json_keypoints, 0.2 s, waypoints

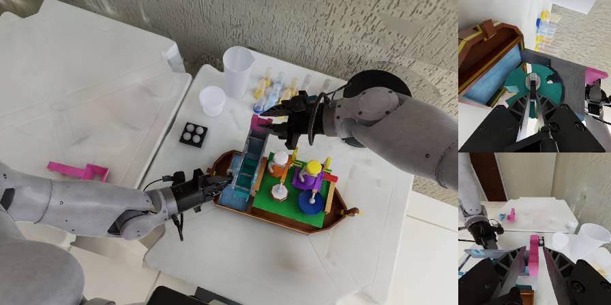R 465 59 244, -4 87 -50, 100 4 -1, 28. L 333 95 114, 67 -68 -29, 42 2 91, 8. Camera 100 12 897, 37 13 -92, 34 -94 0
{"right": {"points": [469.2, -44.8, 303.4, 440.9, 58.4, 244.0, 489.0, 60.2, 243.7]}, "left": {"points": [253.1, 177.3, 149.5, 339.1, 95.4, 127.0, 327.1, 94.8, 101.3]}}

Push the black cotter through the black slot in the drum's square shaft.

{"right": {"points": [470.3, -67.2, 316.4, 442.1, 35.9, 256.6, 490.7, 37.6, 256.4]}, "left": {"points": [255.2, 177.8, 149.7, 339.8, 96.3, 123.3, 331.4, 95.9, 105.1]}}
